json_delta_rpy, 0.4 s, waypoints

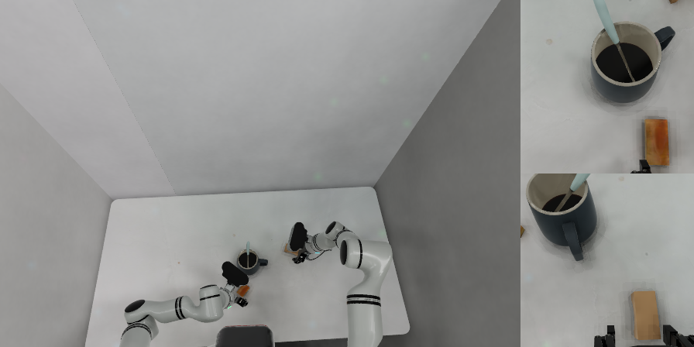R 394 -169 65, 10 27 -96, 94 -33 1, 55. L 231 58 63, 14 -11 -98, -58 -82 0, 54. Camera 52 -28 1303, 49 1 -87, 1 -100 0

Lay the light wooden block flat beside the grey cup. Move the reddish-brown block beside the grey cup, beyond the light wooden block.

{"right": {"position": {"x": 14.0, "y": -15.7, "z": -1.2}, "rotation": {"roll": -1.4, "pitch": 1.0, "yaw": 1.2}}, "left": {"position": {"x": 0.0, "y": -0.3, "z": 0.6}, "rotation": {"roll": 0.0, "pitch": 0.1, "yaw": 0.1}, "grip": 0.88}}
